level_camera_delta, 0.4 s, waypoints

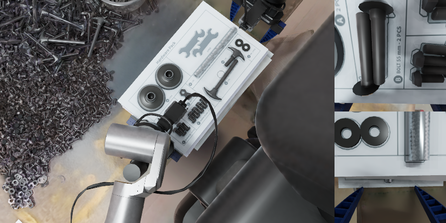R 241 976 423, -20 95 -24, -78 0 63, 102. L -24 958 95, 12 98 15, 79 0 -61, 102. Camera 1002, 0 99 17, 100 0 0

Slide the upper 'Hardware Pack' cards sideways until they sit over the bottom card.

L508498508500500500501
